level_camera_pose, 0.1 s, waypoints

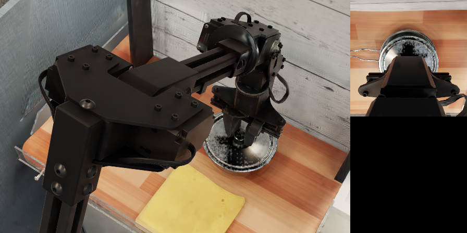R 86 575 371, 0 100 -2, 83 -1 -55, 16. Camera 628, 0 83 56, 100 0 0
R522644343500600498583499445016

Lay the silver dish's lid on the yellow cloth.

R517639337502600500584499445000
